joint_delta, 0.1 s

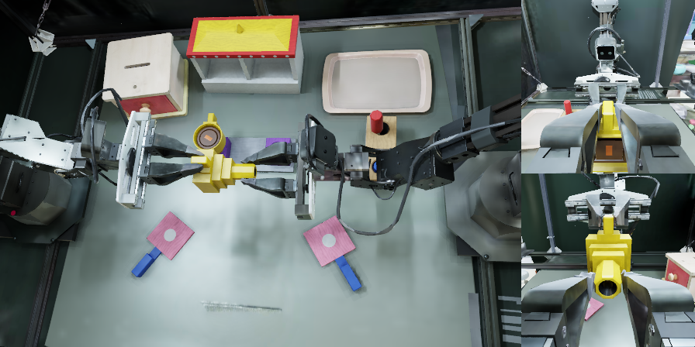R joints 0 -6 58 1 -53 -1, -6 -33 209, -1 100 0, 100 1 0, 24. L joints -2 -14 53 -3 -40 3, -5 35 259, -1 -100 0, -100 1 -1, 12. Camera -241 -192 854, 33 20 -92, 7 -98 -18

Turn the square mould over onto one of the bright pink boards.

R500500500500500500488 L500500500500500500488
